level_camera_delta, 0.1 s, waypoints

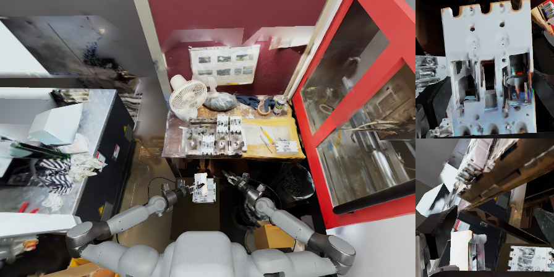R 87 1165 418, -65 23 72, 54 81 23, 82. L -73 1230 359, 75 45 48, 60 -77 -21, 74. Camera 1229, -2 87 49, 100 2 0

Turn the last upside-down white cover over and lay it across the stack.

R515440551496504476499 L488495499491498530459
